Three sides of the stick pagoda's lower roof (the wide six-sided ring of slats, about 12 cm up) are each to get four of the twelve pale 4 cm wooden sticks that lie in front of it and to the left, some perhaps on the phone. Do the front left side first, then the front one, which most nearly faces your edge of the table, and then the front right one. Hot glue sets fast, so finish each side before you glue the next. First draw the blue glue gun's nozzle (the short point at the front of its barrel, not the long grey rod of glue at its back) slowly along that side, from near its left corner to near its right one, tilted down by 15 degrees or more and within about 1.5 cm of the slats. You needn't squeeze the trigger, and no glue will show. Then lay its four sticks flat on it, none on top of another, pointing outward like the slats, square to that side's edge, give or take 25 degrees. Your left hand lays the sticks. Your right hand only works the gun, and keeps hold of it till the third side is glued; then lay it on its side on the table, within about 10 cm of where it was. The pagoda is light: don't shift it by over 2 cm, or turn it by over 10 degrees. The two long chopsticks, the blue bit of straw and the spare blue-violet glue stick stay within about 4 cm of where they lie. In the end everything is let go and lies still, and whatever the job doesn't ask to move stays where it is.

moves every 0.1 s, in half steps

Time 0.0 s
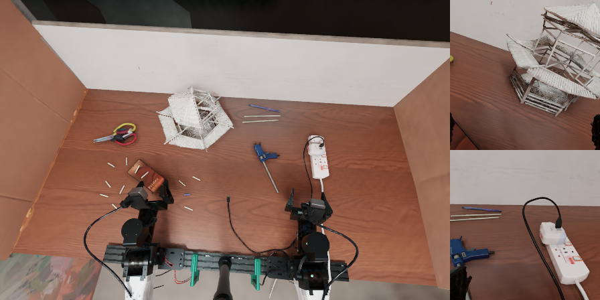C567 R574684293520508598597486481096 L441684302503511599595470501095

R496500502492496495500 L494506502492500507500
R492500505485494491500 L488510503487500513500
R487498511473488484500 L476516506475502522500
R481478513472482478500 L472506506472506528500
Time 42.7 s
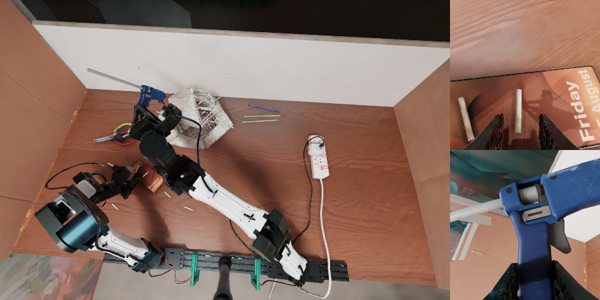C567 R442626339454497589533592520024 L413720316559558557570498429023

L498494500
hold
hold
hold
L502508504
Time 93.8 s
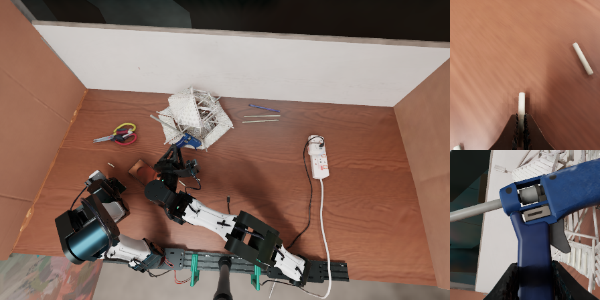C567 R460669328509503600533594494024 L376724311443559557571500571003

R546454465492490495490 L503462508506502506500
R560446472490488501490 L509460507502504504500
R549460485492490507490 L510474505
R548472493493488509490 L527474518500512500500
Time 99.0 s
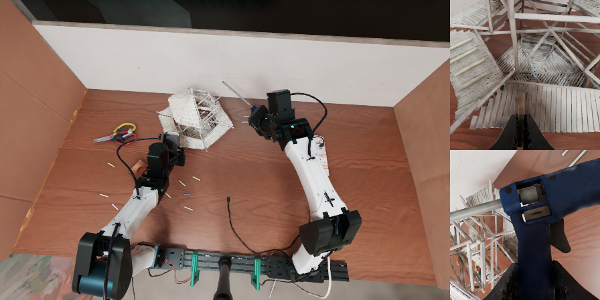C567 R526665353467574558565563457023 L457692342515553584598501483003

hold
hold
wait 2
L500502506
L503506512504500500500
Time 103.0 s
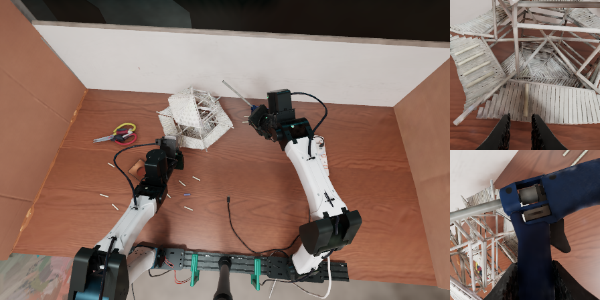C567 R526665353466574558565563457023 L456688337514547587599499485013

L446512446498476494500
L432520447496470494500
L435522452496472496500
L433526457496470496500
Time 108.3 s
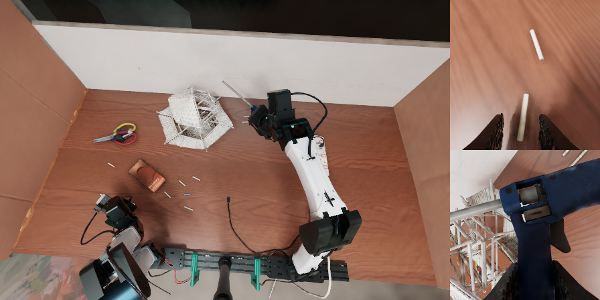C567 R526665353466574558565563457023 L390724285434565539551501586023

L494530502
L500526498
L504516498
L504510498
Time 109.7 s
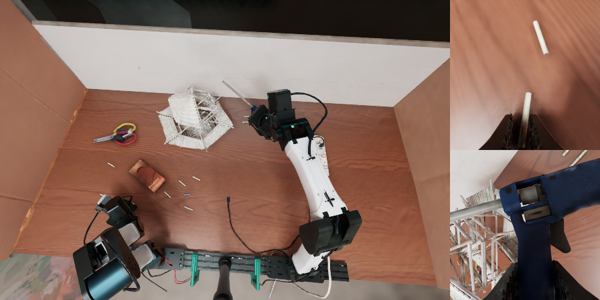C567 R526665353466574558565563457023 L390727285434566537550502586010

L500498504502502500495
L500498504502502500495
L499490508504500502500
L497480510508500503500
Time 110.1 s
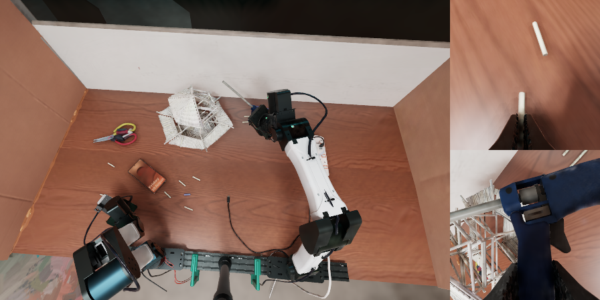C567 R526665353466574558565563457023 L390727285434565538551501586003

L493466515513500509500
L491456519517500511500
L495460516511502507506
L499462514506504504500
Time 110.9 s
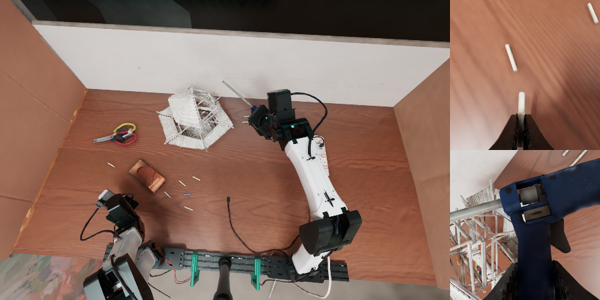C567 R526665353466574558565563457023 L394719291437561547559499581003

L545454573506534504500
L545458569506534504500
L547452571508534503500
L557452572508536503500
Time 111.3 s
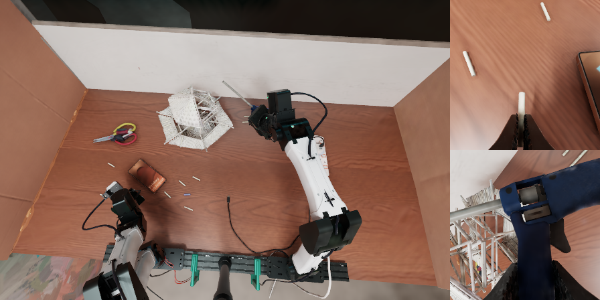C567 R526665353466574558565563457023 L402716298446562557572499570003

L553452567508534503500
L557450566508534503500
L563448566508536501500
L558448560508534501500
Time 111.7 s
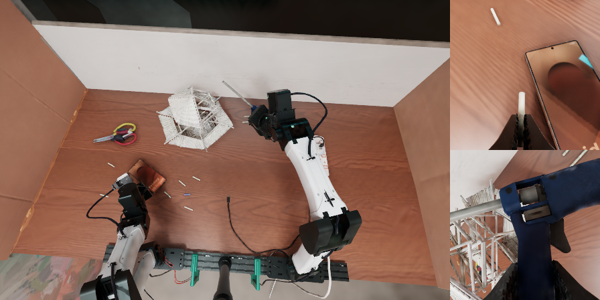C567 R526665353466574558565563457023 L411713306457562566583499556003

L562444560508534501500
L570444559508536501500
L564446556510532501500
L568444553510532501500
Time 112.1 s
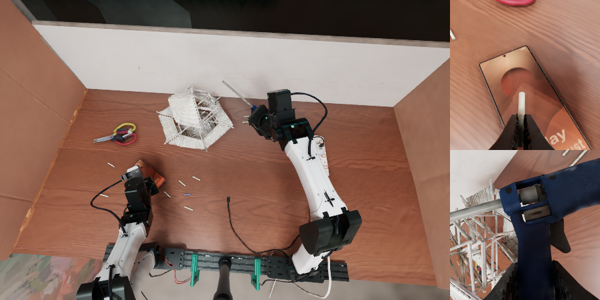C567 R526665353466574558565563457023 L421709312469562572591498541003

L574444551508534501500
L567446547508532501500
L570444549508532499500
L578446549508534499500
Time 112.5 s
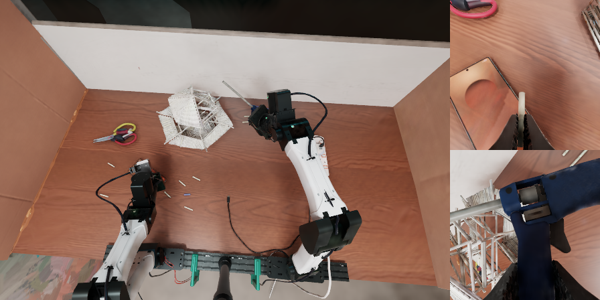C567 R526665353466574558565563457023 L431705317480561577596498527003

L573450545508532499500
L575450543506532500500
L579450545504532502500
L573450543506530500500
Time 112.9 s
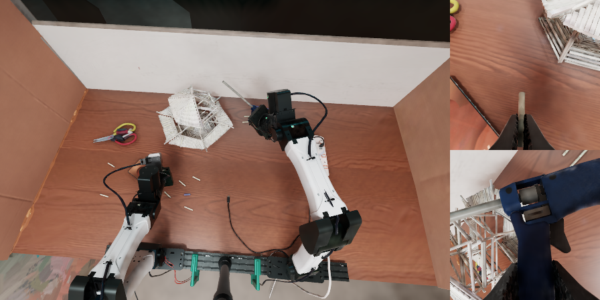C567 R526665353466574558565563457023 L441700323492560579599498511003

L571448547508530501500
L576448549506530502500
L571450545506528502500
L568450549506528502500
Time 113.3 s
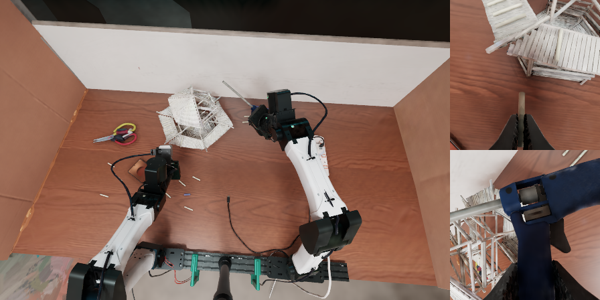C567 R526665353466574558565563457023 L451696329502559580600498498003

L562454552506526502500
L560458552506524504500
L549462541506520502500
L541472535506516502500
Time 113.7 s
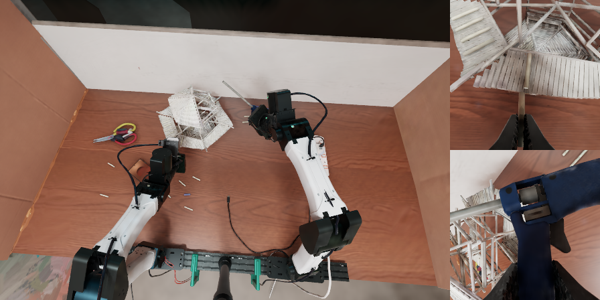C567 R526665353466574558565563457023 L457694335509560580599500489003

L533480536504512502500
L531484536504510500500
L528478534506510500500
L528474532508510499500
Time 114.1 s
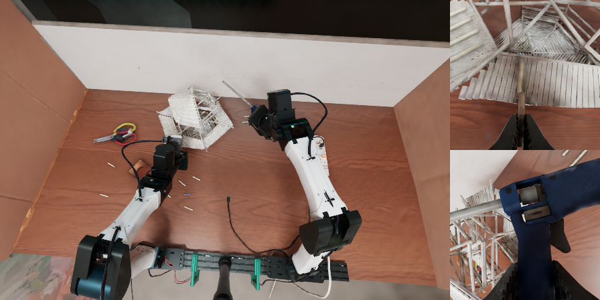C567 R526665353466574558565563457023 L459696338510561578599501487003

L528474530508508499500
L528476530508508499500
L528478530506508500500
L524474526508508499500
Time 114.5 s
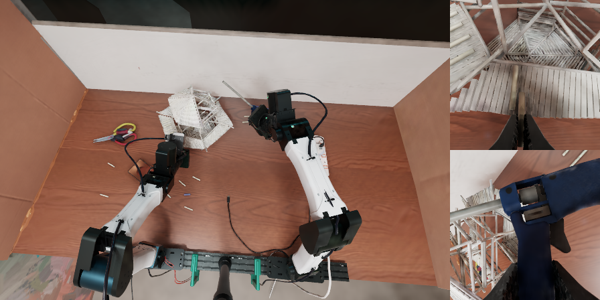C567 R526665353466574558565563457023 L460697340511562578599501485003

L521472521508506497500
L519470519508506497500
L519472517508506497500
L519470517508506497500
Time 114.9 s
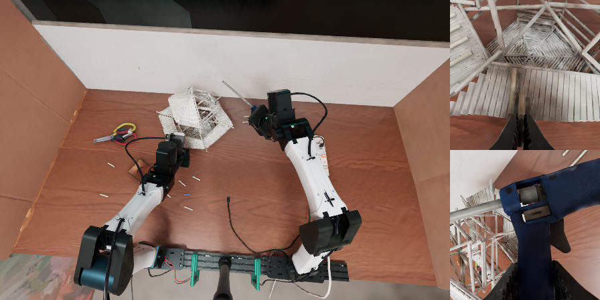C567 R526665353466574558565563457023 L460697341511561578599501485003

L519472517508506497500
L517478513506504498500
L511488507
L504496502
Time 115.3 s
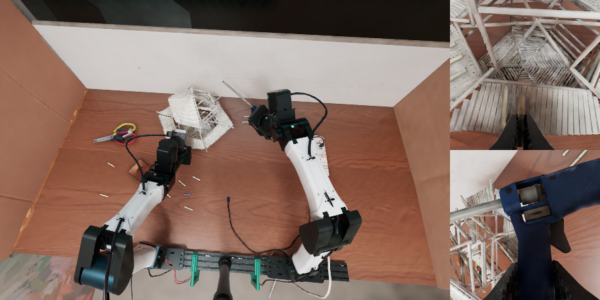C567 R526665353466574558565563457023 L462694343513559580599501483003

L502498502
hold
L502502506
L503506512502500500500
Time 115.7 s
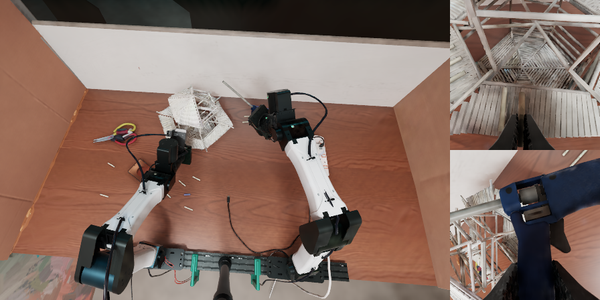C567 R526665353466574558565563457023 L463693343514558580598501483003

L505508514
L503508512504500500500
L503508508502500500500
L498514502
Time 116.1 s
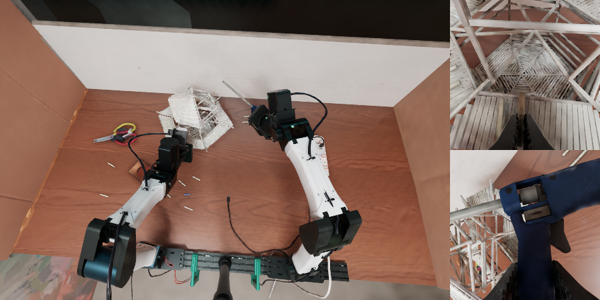C567 R526665353466574558565563457023 L464694346514556581598501482003

L498518498494500502500
L498518496
L498516496
L498514496
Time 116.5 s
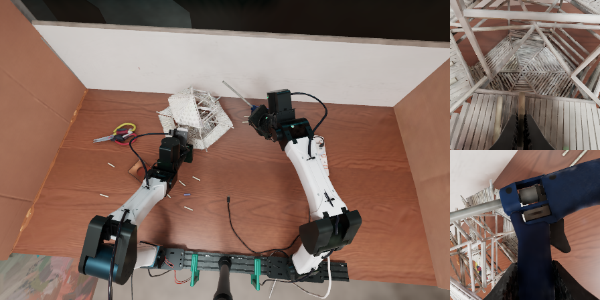C567 R526665353466574558565563457023 L464696346514557581598501482003

L498510496496500500514
L498508496496500500510
L498508496
L498506496
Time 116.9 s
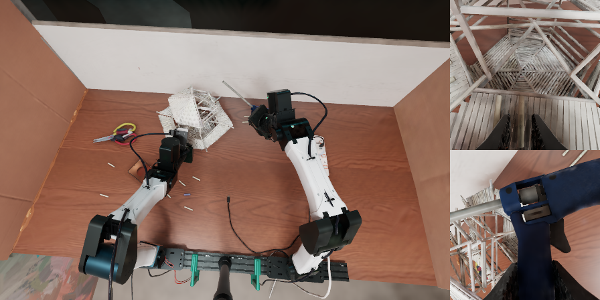C567 R526665353466574558565563457023 L464696346514558580598501482014

L498506496
L498506498
L498502498
hold
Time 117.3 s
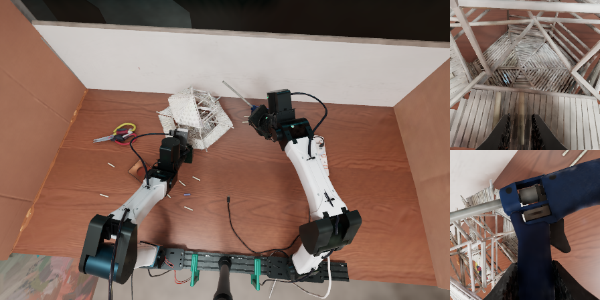C567 R526665353466574558565563457023 L464697345514559580598501482014

L498490500504498500500
L498478500506498500500
L498466498510500497500
L498452498514500497500
L498444498516500497500
L498446498514498497500
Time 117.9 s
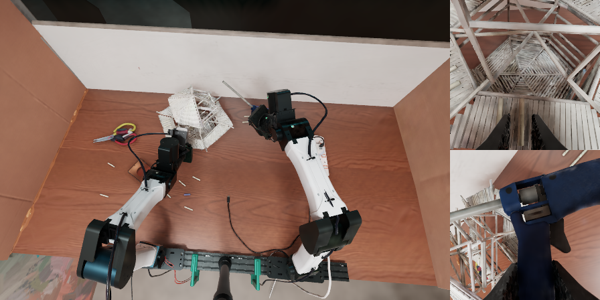C567 R526665353467574558565563457023 L464693345515556582598500482014

L494462478508504501500
L491470459504510506500
L492482444499524510500
L494506436493536517500
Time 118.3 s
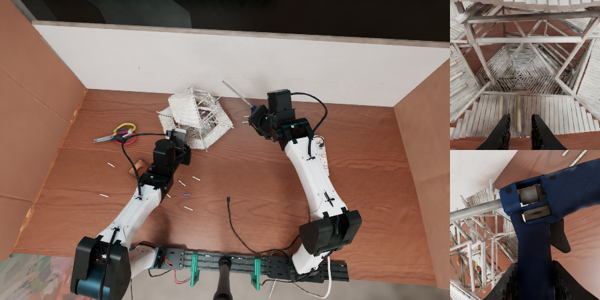C567 R526665353467574558565563457023 L464687340519555581597503475013

L494530438487544521500
L498538440487550521500
L500538438489554519500
L501538434489556517500
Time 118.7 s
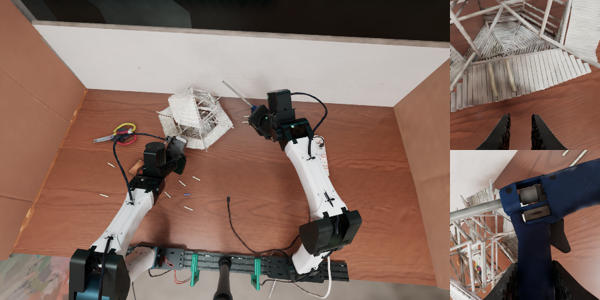C567 R526665353467574558565563457023 L462692332530565570588508454013

L503540430491558513505
L503540430491558511505
L503540428493558509505
L505540427494558506500
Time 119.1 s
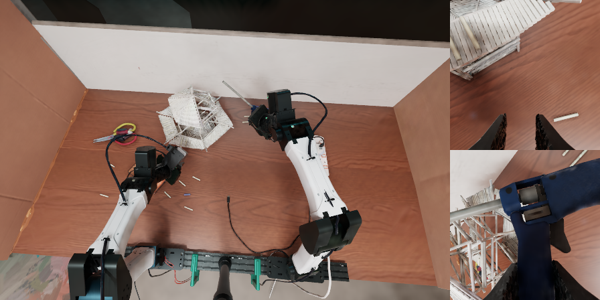C567 R526665353467574558565563457023 L460698322543573554573508432019

L505538429498558504500
L507540427498556502500
L507544427498554498500
L507544427498552496500
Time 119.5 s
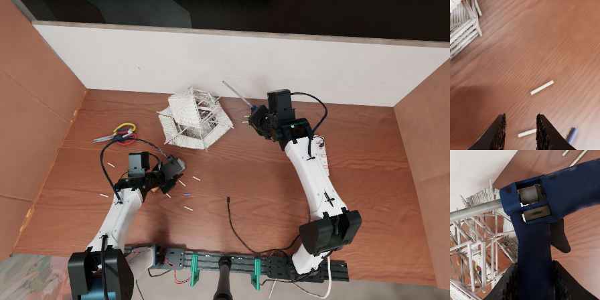C567 R526665353467574558565563457023 L459703313553576538553505415020

L507542429497550492500
L507540429501548490500
L507538429503544488500
L507536429503544488500
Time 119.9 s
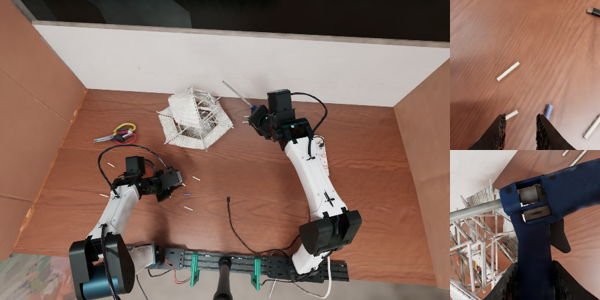C567 R526665353467574558565563457023 L459708303562575523534501406020

L509534429503542486500
L509532431503540486500
L509532431505538484500
L510530435505536484500
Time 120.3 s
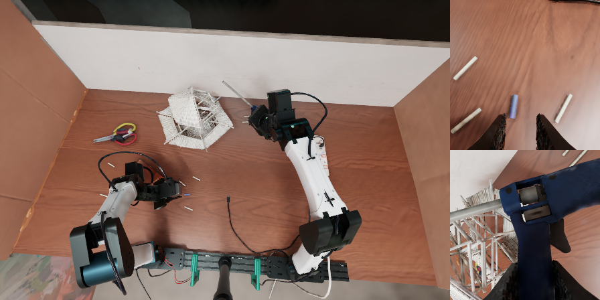C567 R526665353467574558565563457023 L459713294570571508515497401020

L510522447505528486500
L513522459505522488500
L514522465505516488500
L514524465501510488500
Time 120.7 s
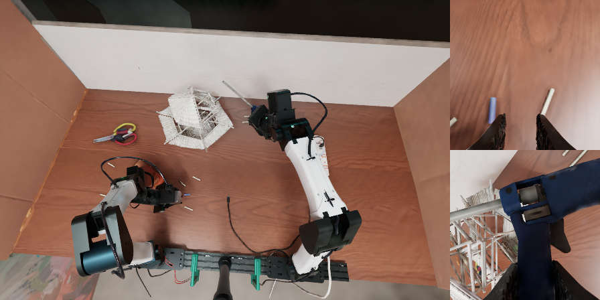C567 R526665353467574558565563457023 L459716289573569501502499400020

L514522469499508490500
L512520475499506492500
L512518475499504492500
L514518473499504490500
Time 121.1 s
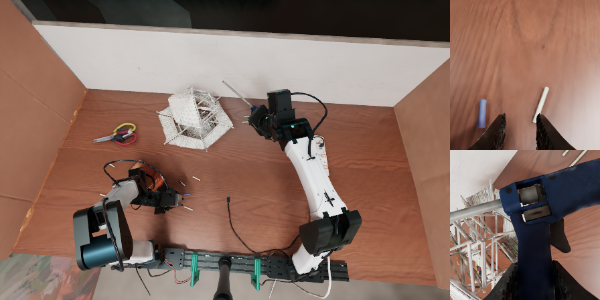C567 R526665353467574558565563457023 L460719288574568499499500400020

L514518471497504490500
L512514475497504492500
L511508479497502492500
L509506481498500494500
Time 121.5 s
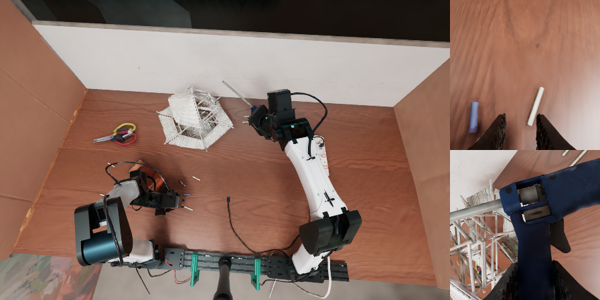C567 R526665353467574558565563457023 L460720287575567498496501400020

L509504481498498494500
L509504481496498494500
L509504481496498494500
L507502487
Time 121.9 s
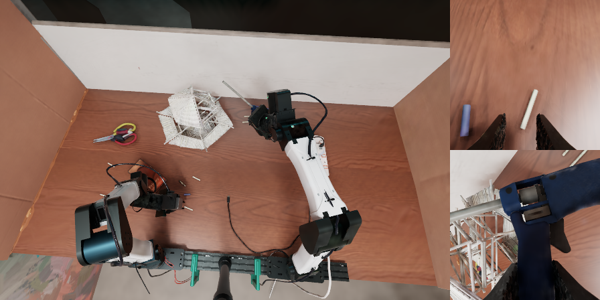C567 R526665353467574558565563457023 L461721285575566497496499400020

L506500494
hold
hold
hold
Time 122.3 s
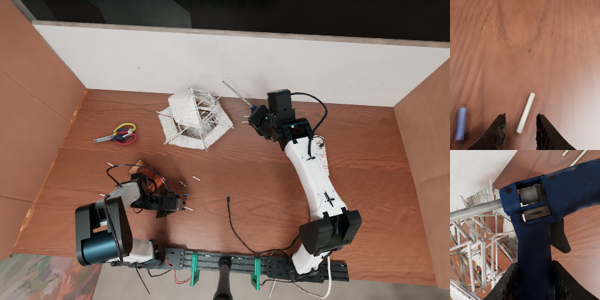C567 R526665353467574558565563457023 L462721284576564497497499400020

hold
L504510500
L508520499
L512528495
L515532491494498498500
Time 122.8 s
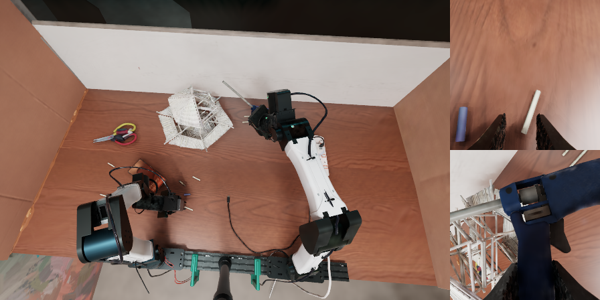C567 R526665353467574558565563457023 L462724285576565499497503400020

L511528491492498499500
L509520491492498499500
L506512496494498498500
L506506496494500498500
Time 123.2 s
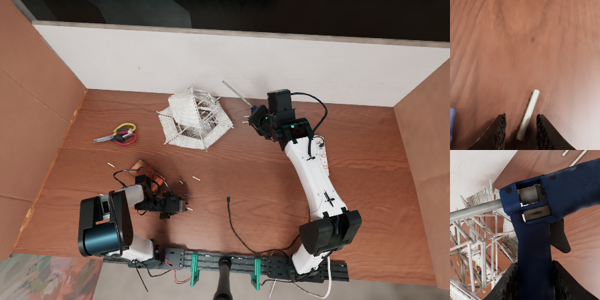C567 R526665353467574558565563457023 L463727285576565499497502400020

L504502496
L504502498
hold
hold
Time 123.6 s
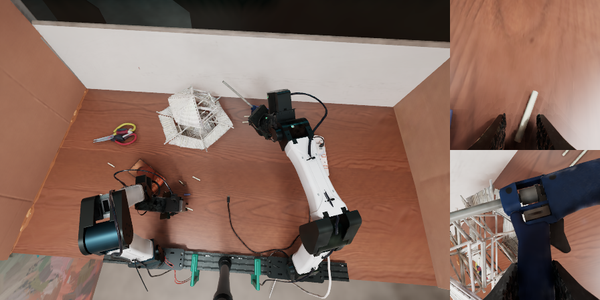C567 R526665353467574558565563457023 L463728284577564499497501400020

L502500500498500500495
L500498502500500502495
L498498504502500502493
L498496504502500502494
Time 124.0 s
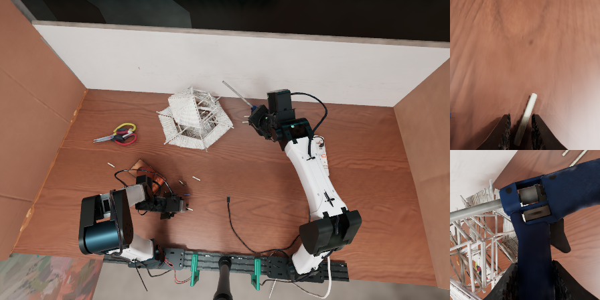C567 R526665353467574558565563457023 L464727284577564498498500400013

L496496504502500502495
L496496504504500502495
L496496506504500502495
L496496504
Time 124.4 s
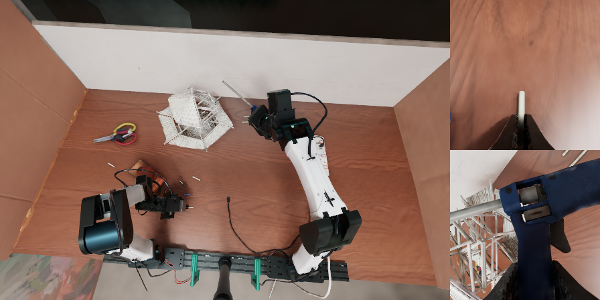C567 R526665353467574558565563457023 L464727284577564498498500400003

L495488512510500505500
L493480519517500507500
L494468526525500508500
L492462529529500508506
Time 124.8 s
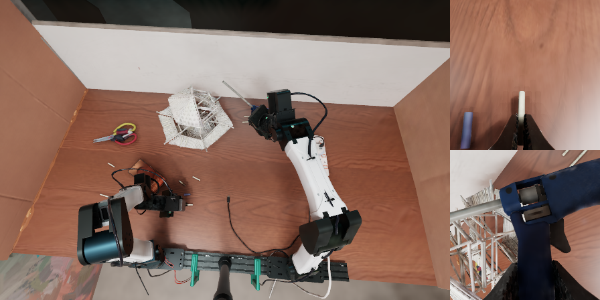C567 R526665353467574558565563457023 L463724287575566505498510400003

L494454526519496507500
L496452524508492505500
L496454536501482508500
L496454554501476510500
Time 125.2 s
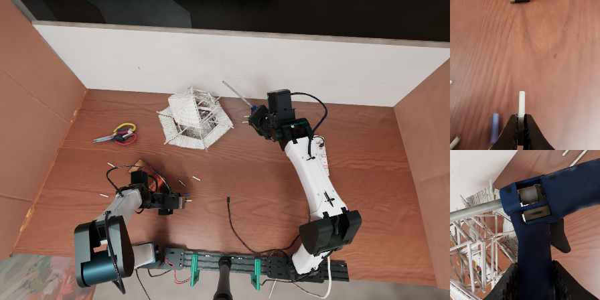C567 R526665353467574558565563457023 L463717290573567511501514401003

L496458560499468510500
L496462562497464508500
L496462562494460506500
L496460564494458506500
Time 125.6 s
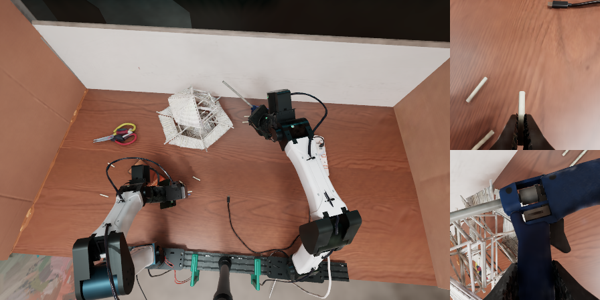C567 R526665353467574558565563457023 L464713297569570520514514402003

L497456566496456506500
L495454569496454506500
L495454569498450504500
L495454569498448502500
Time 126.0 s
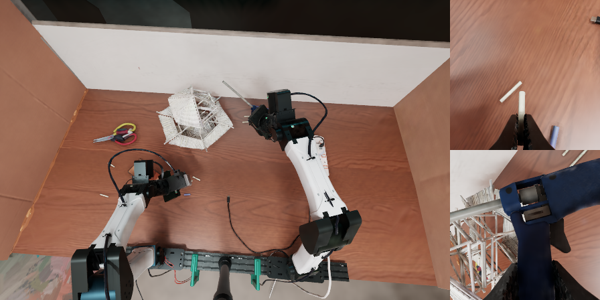C567 R526665353467574558565563457023 L465707307561572533535514407003

L495452567500446500500
L493450569500444498500
L493446571504442496500
L493444573506440494500
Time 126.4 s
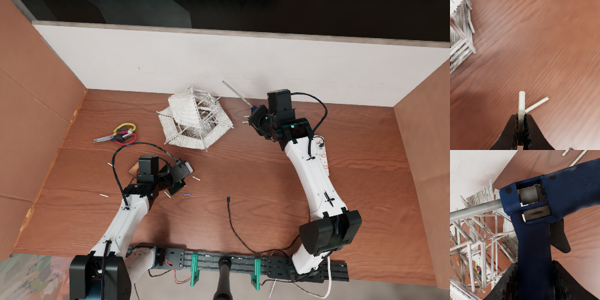C567 R526665353467574558565563457023 L466702315552572546556513418003

L493444573505440492500
L491442573507438489500
L491444573509438487500
L489448569509436485500
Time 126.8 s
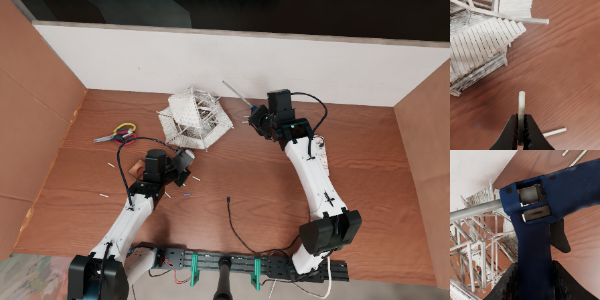C567 R526665353467574558565563457023 L468697324541568560575511435003

L486454565509436485500
L484460563509438483500
L484464563511438483500
L484466561511438483500
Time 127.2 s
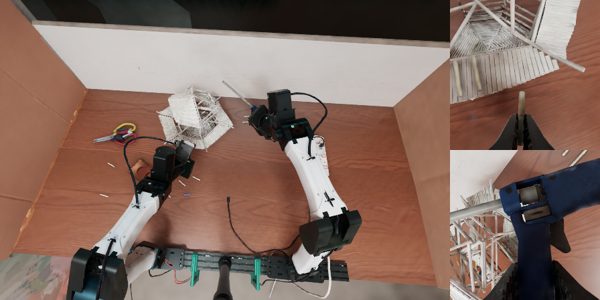C567 R526665353467574558565563457023 L469694330531564570589507454003

L483470549509452487500
L481478543509462491500
L485484543510472493500
L491488541508478495500
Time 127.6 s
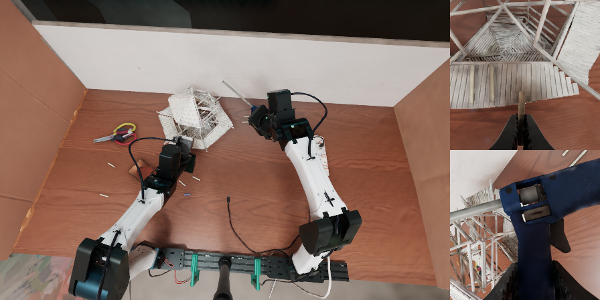C567 R526665353467574558565563457023 L468694335521562575596502472003

L492486537508482497500
L494482536510484497500
L496480536510486497500
L496484536508486499500
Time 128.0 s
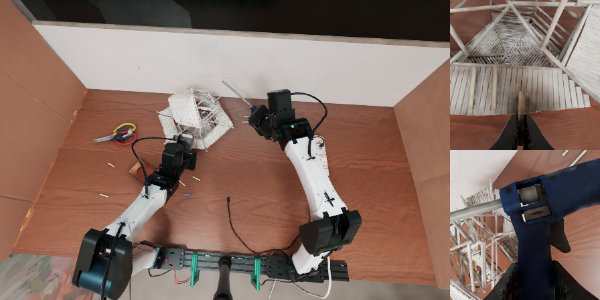C567 R526665353467574558565563457023 L468696338518562576597500477003

L496482532508488499500
L496478528510490499500
L496474524510492499500
L495474520510492501500
